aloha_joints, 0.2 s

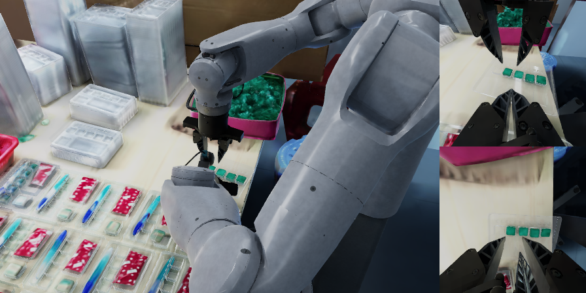R joints -39 -66 13 -92 151 -59 -83, 350 -19 50, -1 0 -100, -100 -10 1, 30. L joints 71 -38 -27 -100 -29 13 -22, 326 37 20, 26 -72 -64, -94 -34 0, 0. Camera -28 677 759, 35 -68 -65, -88 -47 2
[1.247, -0.657, -0.480, -1.740, -0.499, 0.219, -0.378, 0.00, -0.689, -1.156, 0.219, -1.601, 2.630, -1.035, -1.453, 0.39]

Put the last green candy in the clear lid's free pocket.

[1.247, -0.657, -0.480, -1.740, -0.499, 0.219, -0.378, 0.00, -0.602, -1.062, 0.238, -1.683, 2.651, -0.925, -1.534, 0.39]
